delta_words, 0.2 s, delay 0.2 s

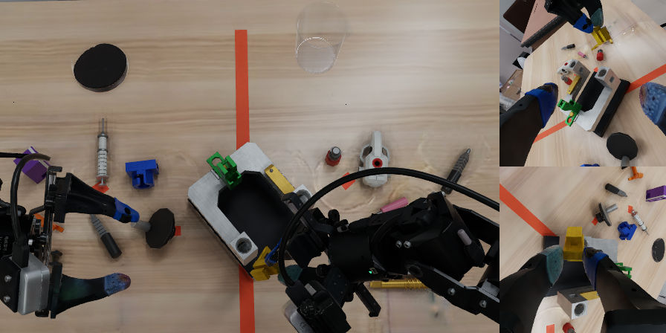R 30 646 88, -67 74 -2, -58 -51 64, 17. L -126 603 100, 96 28 -3, -19 57 -80, 69. Camera 816, 0 95 30, 100 0 0

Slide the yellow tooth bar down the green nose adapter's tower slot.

R right 6 down 9 away 13 tipnear 5 cw 15 tipright 5 close 17 L left 17 down 9 near 6 tipnear 9 ccw 12 tipright 5 open 2
